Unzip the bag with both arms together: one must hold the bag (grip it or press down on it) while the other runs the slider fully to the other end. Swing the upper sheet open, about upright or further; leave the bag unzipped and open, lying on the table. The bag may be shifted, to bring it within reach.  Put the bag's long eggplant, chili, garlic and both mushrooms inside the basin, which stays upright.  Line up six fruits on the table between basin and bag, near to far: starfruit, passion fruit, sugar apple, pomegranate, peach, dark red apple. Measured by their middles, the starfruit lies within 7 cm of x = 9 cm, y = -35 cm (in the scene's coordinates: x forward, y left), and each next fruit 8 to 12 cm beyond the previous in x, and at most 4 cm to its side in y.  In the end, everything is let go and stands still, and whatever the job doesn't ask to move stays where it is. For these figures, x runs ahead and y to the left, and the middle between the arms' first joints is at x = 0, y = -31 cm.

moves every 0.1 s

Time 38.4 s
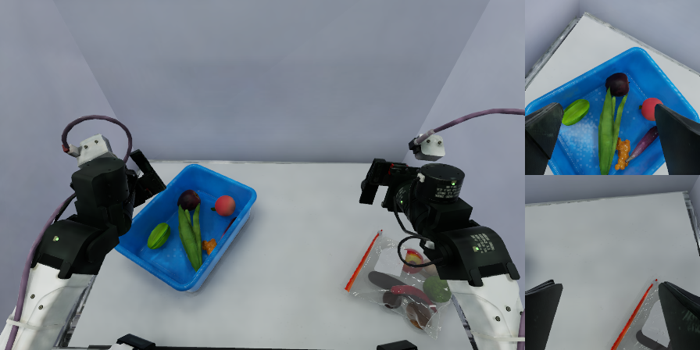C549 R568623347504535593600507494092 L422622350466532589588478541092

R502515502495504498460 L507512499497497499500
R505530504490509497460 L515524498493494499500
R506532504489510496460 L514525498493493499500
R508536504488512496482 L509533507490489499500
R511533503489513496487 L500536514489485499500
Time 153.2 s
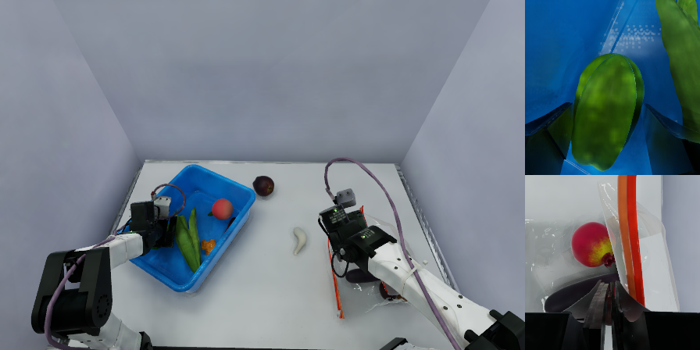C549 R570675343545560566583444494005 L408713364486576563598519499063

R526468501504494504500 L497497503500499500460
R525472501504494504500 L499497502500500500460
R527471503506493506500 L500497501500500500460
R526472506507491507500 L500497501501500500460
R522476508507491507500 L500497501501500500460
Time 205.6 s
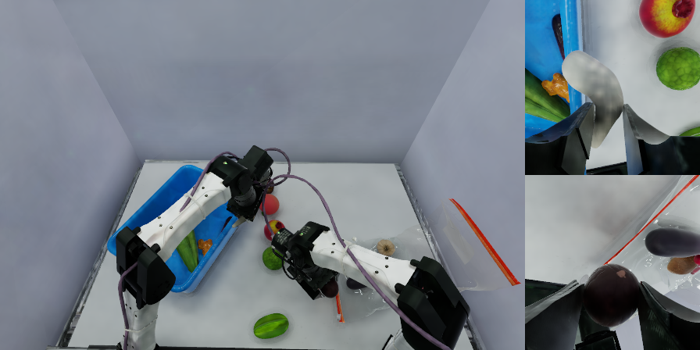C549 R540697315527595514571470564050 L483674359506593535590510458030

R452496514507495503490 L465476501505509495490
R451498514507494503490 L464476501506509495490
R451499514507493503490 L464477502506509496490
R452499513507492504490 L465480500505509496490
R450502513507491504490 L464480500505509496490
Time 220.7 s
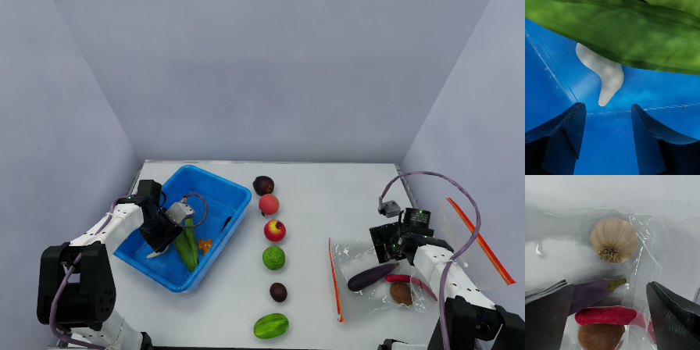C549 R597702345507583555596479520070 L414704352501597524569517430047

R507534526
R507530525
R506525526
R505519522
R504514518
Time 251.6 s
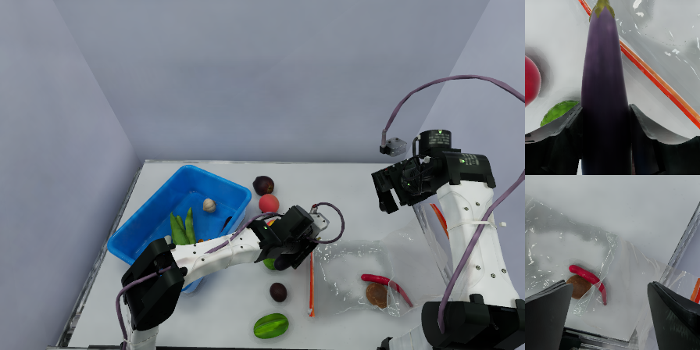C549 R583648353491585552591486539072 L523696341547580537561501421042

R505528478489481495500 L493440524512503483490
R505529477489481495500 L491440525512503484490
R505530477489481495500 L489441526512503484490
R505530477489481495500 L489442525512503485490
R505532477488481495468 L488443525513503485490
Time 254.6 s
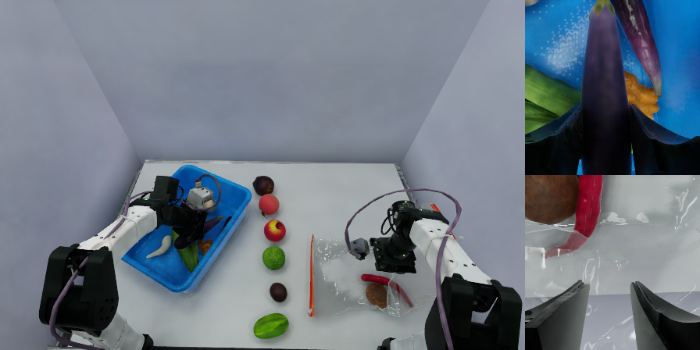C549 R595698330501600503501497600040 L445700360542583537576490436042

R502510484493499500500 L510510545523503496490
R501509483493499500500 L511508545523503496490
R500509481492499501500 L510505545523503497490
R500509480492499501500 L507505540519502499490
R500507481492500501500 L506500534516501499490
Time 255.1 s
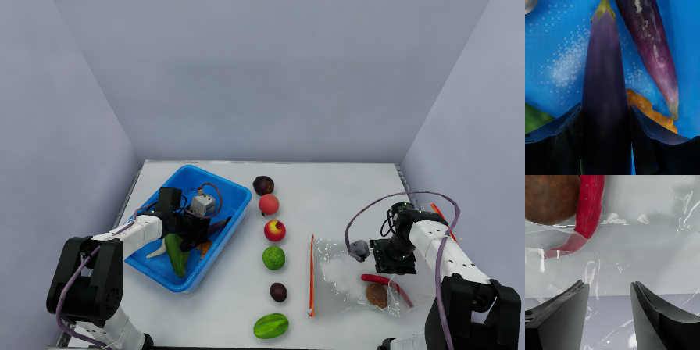C549 R596699329501600502500498600040 L447710363545579542576492435042

R500504485494500501500 L506491532515501500490
R500502490495500500500 L506486530514501500518
R499501494 L506483532515502499518
R500501497 L506482532515502499518
L507481532515502499500
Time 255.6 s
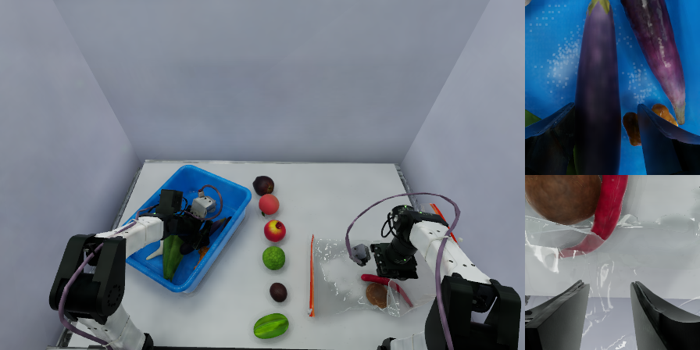C549 R596699326501600497500503600040 L446712363544580542576492435059

L505472529515502499500
L503466527515502499500
L501462523514502499500
L502462523514502499500
L501459522514502499500
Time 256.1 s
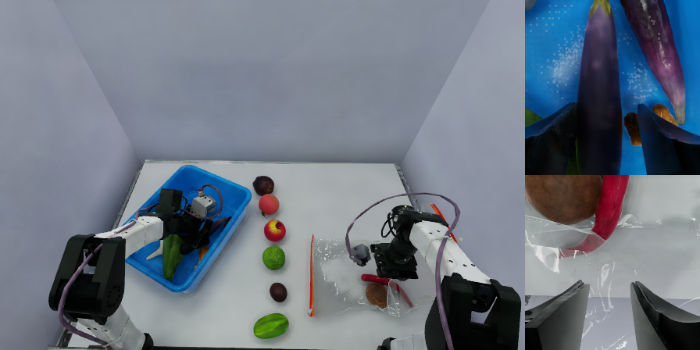C549 R596699326501600497500503600040 L446711363544579542576493435059

L500459522514501499500
L499459521513501499500
L499459520513501499500
L498460520513501498500
L498460520513501498500
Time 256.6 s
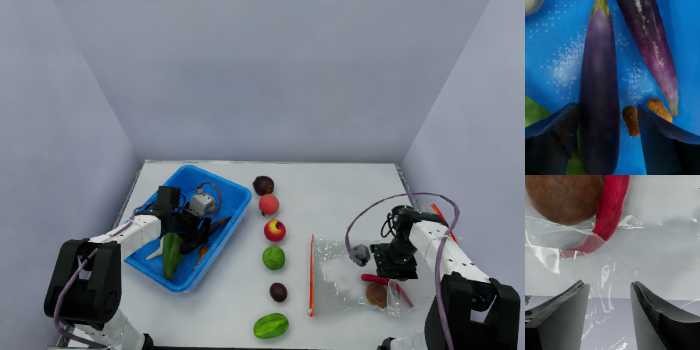C549 R596700326501600497500503600040 L446707363544579543576493435059

L498462520513501498500
L500464521513502498500
L502467521513502498500
L502468522513502498500
L502468522513502498500
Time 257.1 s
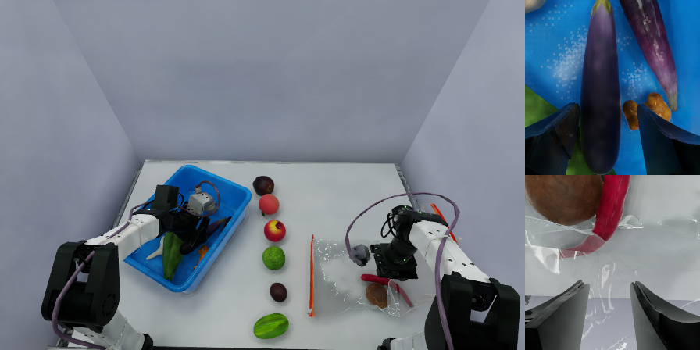C549 R596700326501600497500503600040 L445706362543579543576493435059

L502468523514502498500
L503470521513502498500
L503479515510501498500
L503490509506501498500
L501499504
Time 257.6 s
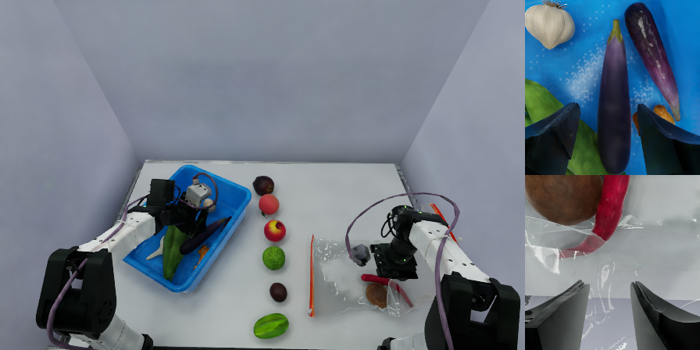C549 R596700326501600497500503600040 L446697368545573551575500434059

L500503501
L500504499
L500505498
L500505497
L500506497
L500506497
L500506497
L500505497
L500505497
R487502501501503500500 L500505497
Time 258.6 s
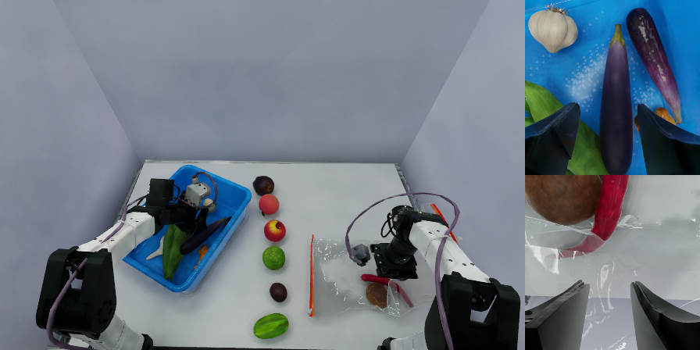C549 R596700326501600497501503600040 L446697369546572552575500434059

R475505503501507500500 L500505497
R467507503500509500500 L500505497
R467509501500511501500 L500505497
R474510499499512501500 L500505497
R484508497499510501500 L500504498
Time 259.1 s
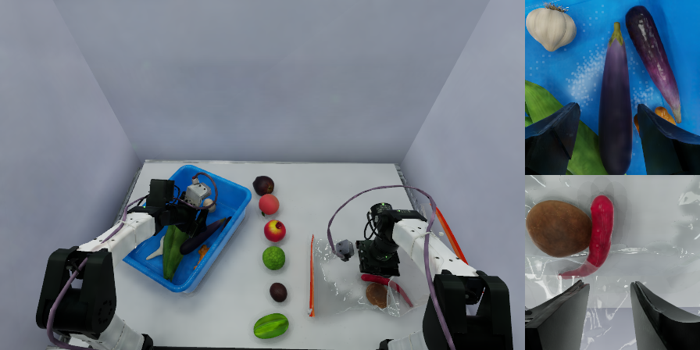C549 R585701329501600498507501600040 L446697368546572552575500434059

R486507497499509501500 L500503499
R487506497499507501500
R486506497499506501500
R487506497499505501500
R488506498499505500500
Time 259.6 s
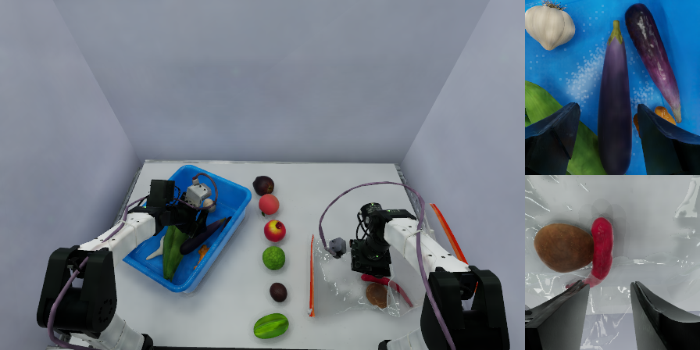C549 R581702329501600498514502599040 L446698368546572551575499434059

R489506498499505500500
R489506498499505500500
R492504498500504501500
R495503498500503501500
R497502498
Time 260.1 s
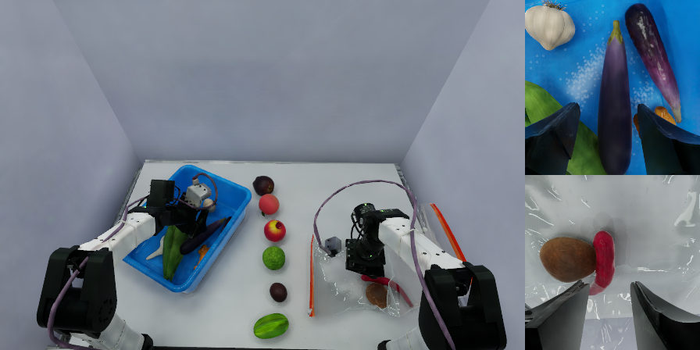C549 R578703329501600498517502598040 L446698368546572551575499434059

R498502498
R498502498
R498502498
R498502498
R498502498
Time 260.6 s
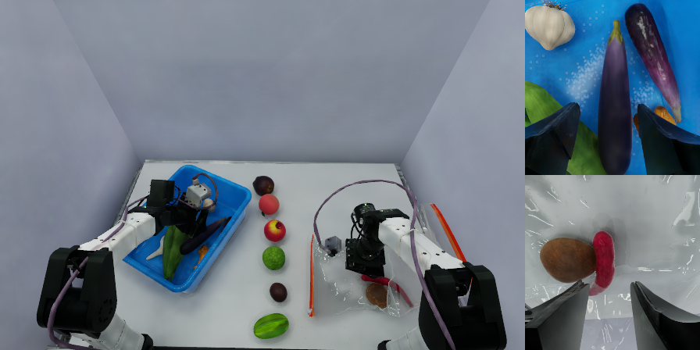C549 R578703329501600498518502598040 L446698368546572551575499434059

R498502498
R498502497
R499502497
R499501498
hold
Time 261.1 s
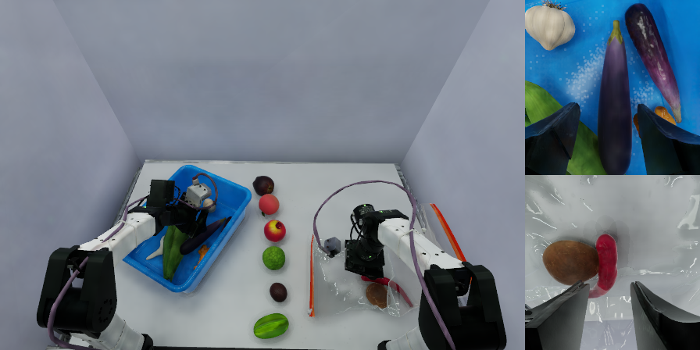C549 R577704328500600498518502598040 L446698368546572551575499434059

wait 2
R498507501500499499500
R496515501500498499500
R495522501500497499500
R496524501
R498516503
R500513506
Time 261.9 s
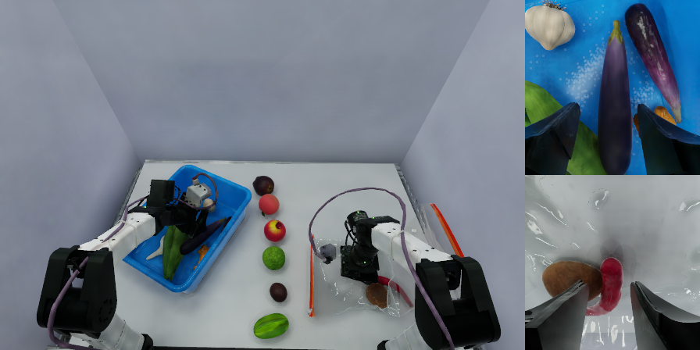C549 R575711327500600496515504599040 L446698368546572551575499434059

R501512506
R501513504
R501510502
R501509502
R501508503
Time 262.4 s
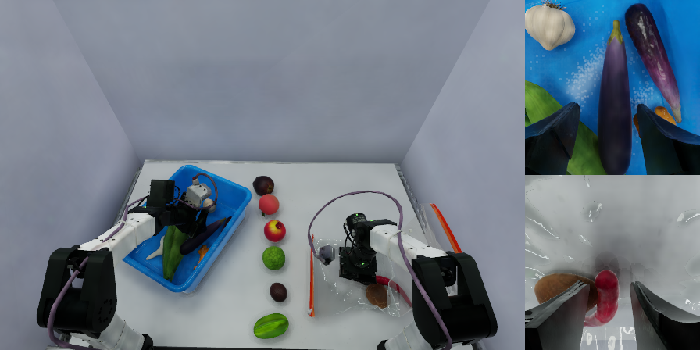C549 R575714328500600497515503599040 L446698368546572551575499434059

R502510502
R502511501
R502508501
R501505502
R501502502
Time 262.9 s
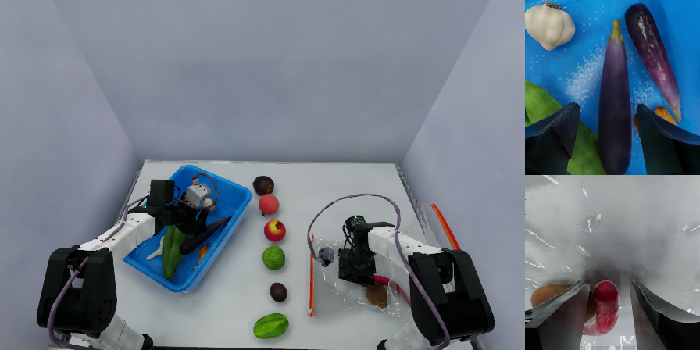C549 R575717328500600497515503599040 L446698368546572551575499434059

R502501502
R502501501500499499476
R502501501500499499476
R502501500500499499482
hold
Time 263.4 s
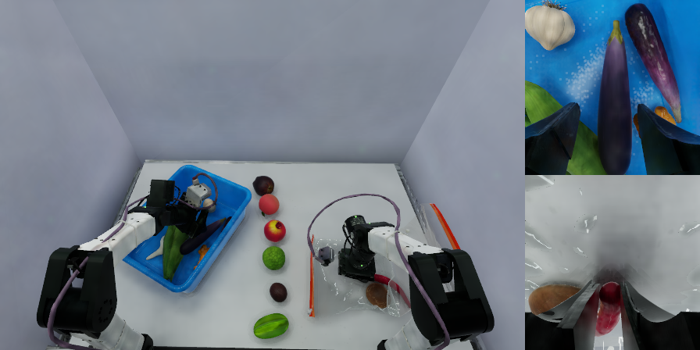C549 R575717329500600498515502599020 L446698368546572551575499434059

R502500499500499500480
R502500499499499500480
R501500499499499500482
R500500499499499500483
R500500499499499500483
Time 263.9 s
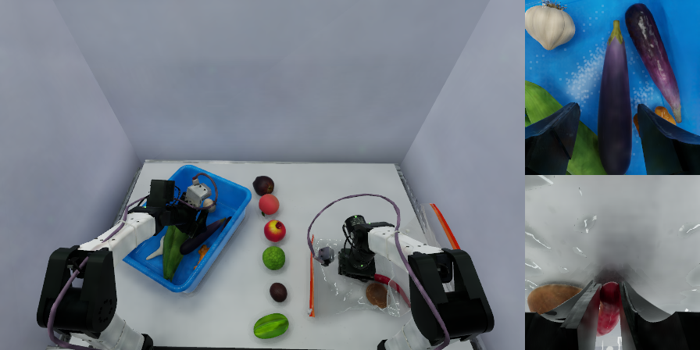C549 R575717329500600498515502599018 L446698368546572551575499434059

hold
R497499503499497500490
R493498507500495500490
R490496510500493500490
R487495514500491500490
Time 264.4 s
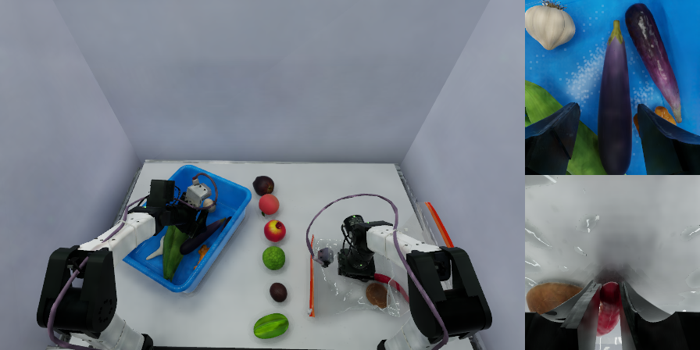C549 R575717329502600497512503599018 L446698368546572551575500434059

R483494517501490501490
R481494518502490502490
R483493516502491502490
R487493512502494503490
R489493511502495503490
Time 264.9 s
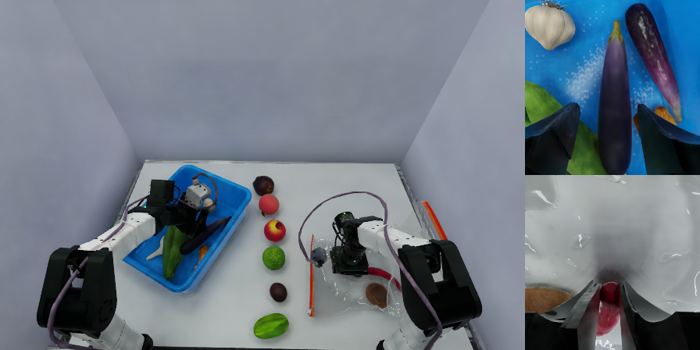C549 R571717332503600496500504600018 L446698368546572551575500434059

R489492511502495502490
R487492512502494502490
R486491512502494502490
R488492511502495502490
R491492509502497502490
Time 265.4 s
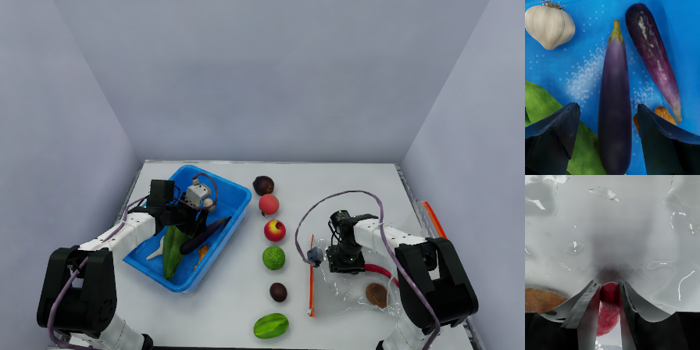C549 R568717334503600496493504600018 L446698368546572551575500434059

R493493507
R494493506
R495493506
R495493506
R495493506
R495494506
R496495504
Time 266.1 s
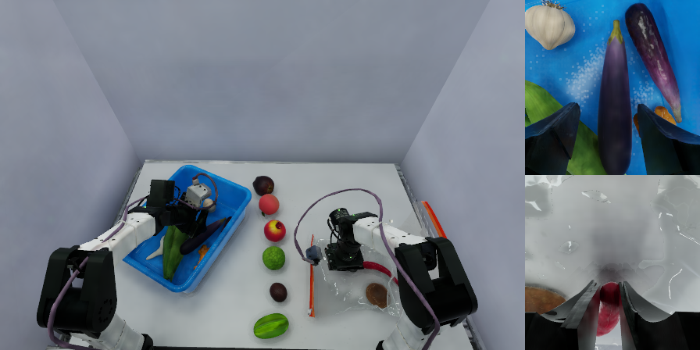C549 R567716336502600497492503600018 L446698368546572551575499434059

R498497502
hold
hold
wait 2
R493498503501496500490
R486498506500491500490
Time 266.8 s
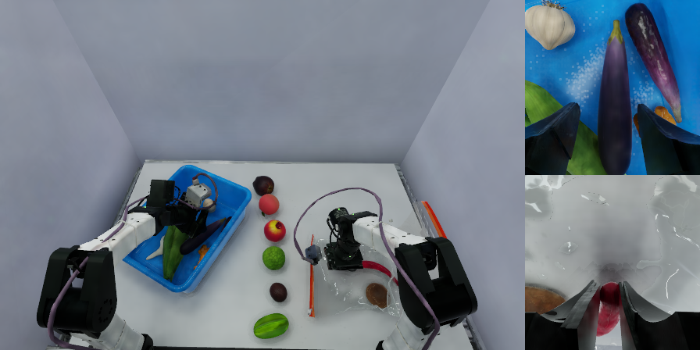C549 R566715336501600498491502600018 L446698368546572551575499434059

R480498507500487500490
R478499507500485500490
R479503503499485499490
R480505500498485499490
R480507500498485499490
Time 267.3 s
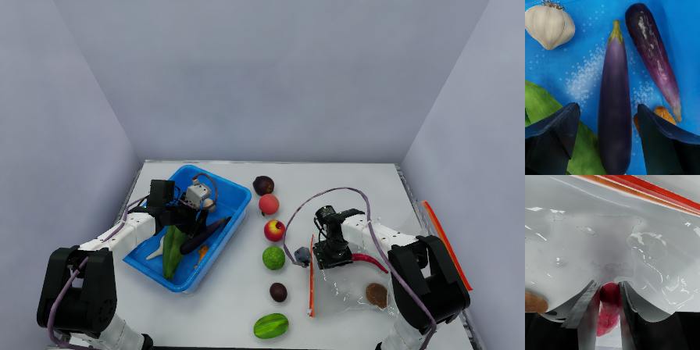C549 R557713339501600500473500596018 L446698368546572551575499434059

R480508500498486499490
R486512500498490499490
R491516500498494499490
R497514500499497499490
R499511502
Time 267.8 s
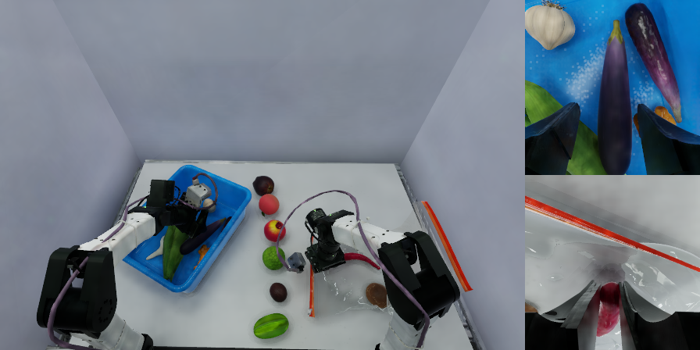C549 R553716339501600498464502593018 L446698368546572551575499434059

R499508502500499500523
R500507501500499500523
R500507500500499500521
R500507500
R501498499
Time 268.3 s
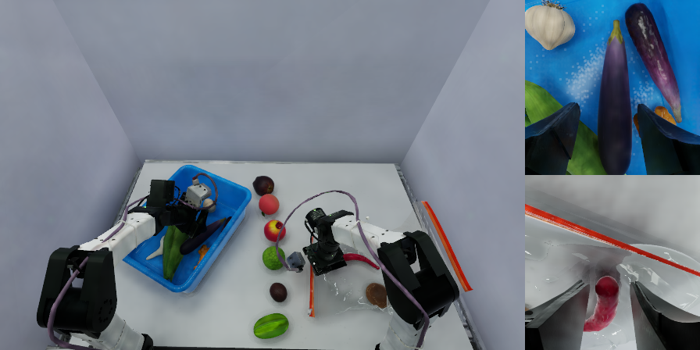C549 R552716340501600499464501593040 L446698368546572551575499434059

R502490498
R502481497
R502473497
R501466499
R501462499
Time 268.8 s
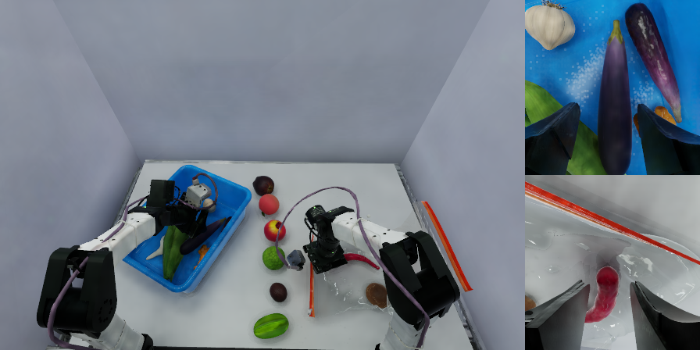C549 R552712340501600498463503593040 L446698368546572551575499434059

R514463491500503500526
R526466483500506500526
R528474480499506499519
R536481476499511499500
R540488472497514499500
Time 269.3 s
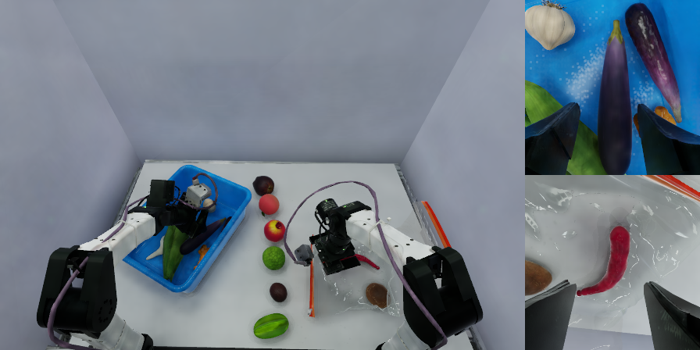C549 R557702338500600501467499594065 L446698368546573551575499434059

R537493473497513499500
R539491472498514499500
R538491472499514499500
R534493474498513499500
R537494473498515499500
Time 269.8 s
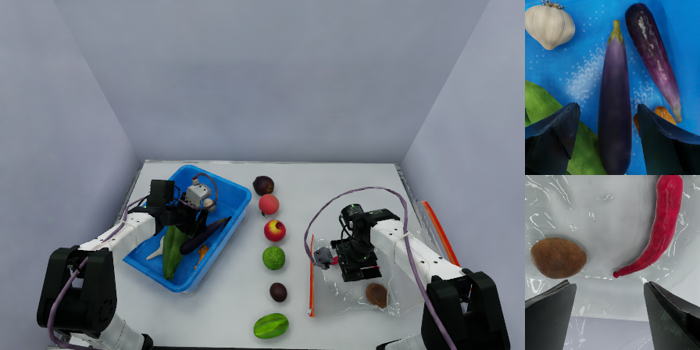C549 R571700329500600500484500599065 L446698368546573551575499434059

R538496472498515499500
R534498473498514499500
R535503472498514499500
R535508473498514500500
R530510476498512500500
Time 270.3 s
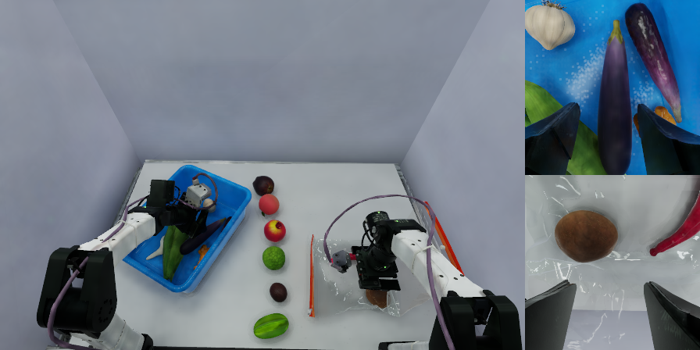C549 R584701321500600497502503600065 L446698368546573551575499434059

R522516483499510500500
R512521492501507500500
R507527496502504500500
R505530498502504500500
R500527504
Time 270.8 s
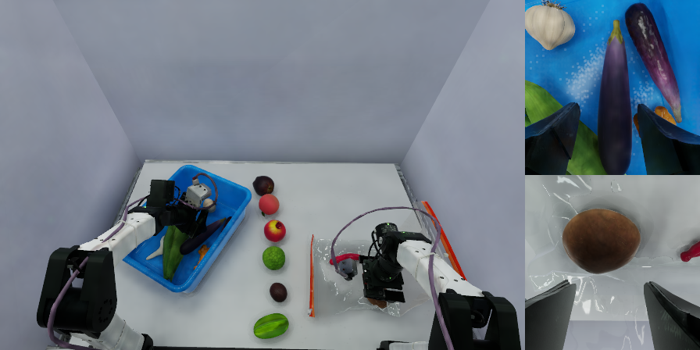C549 R587709317500600496509504600065 L446698368546573551575499434059

R496524509
R489515515
R483508519502502500500
R478500518502502500520
R478492517502504500520
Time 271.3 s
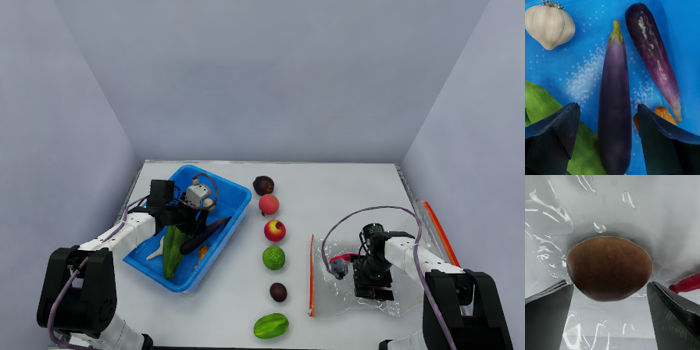C549 R583715321501600496507504600077 L446698368546573551575499434059

R485490514503505500515
R486481501502505500500
R485473489500505500500
R488475487499504500500
R493479491500504500500
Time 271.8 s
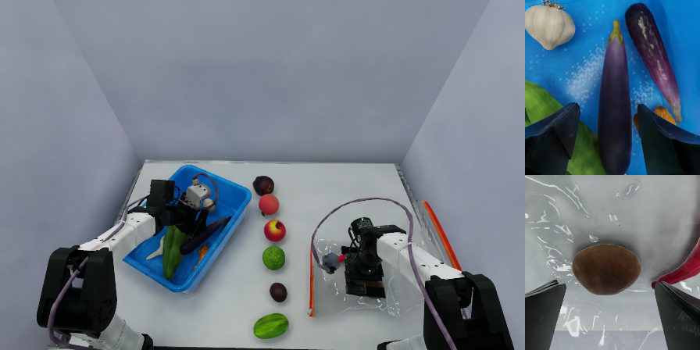C549 R576709323500600498507502600085 L446698368546573551575499434059

R499488493500505500500
R502494494499504499500
R501494495499504500500
R502494497500503500500
R501494498
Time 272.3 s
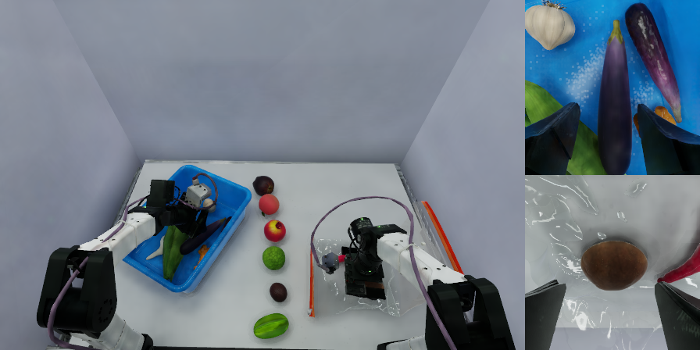C549 R576708321500600497509503600085 L446698368546573551575499434059

R501495500
R501496501
R501498501
R501500501
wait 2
R503507502
